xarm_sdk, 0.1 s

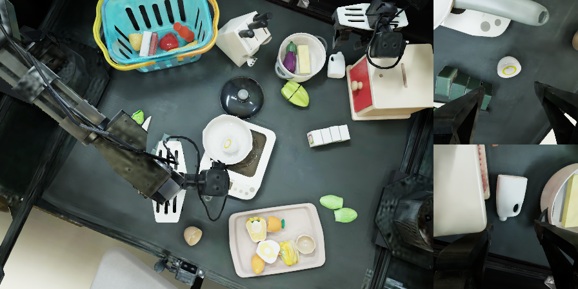R 327 -158 69, -20 0 -98, -39 92 8, 48. L -136 105 81, 0 -1 -100, -93 -36 1, 60. Camera -108 14 706, 14 5 -99, 37 -93 1
right.set_servo_cartesian([326.6, -158.4, 68.6, 175.3, -10.6, -156.1])
right.set_gripper_position(662)
left.set_servo_cartesian([-136.0, 104.7, 81.0, 179.7, -0.3, -68.6])
left.set_gripper_position(839)

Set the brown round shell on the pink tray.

right.set_servo_cartesian([322.1, -162.2, 50.9, 175.8, -11.9, -156.6])
left.set_servo_cartesian([-136.1, 104.8, 81.0, 179.7, -0.2, -68.7])
left.set_gripper_position(848)
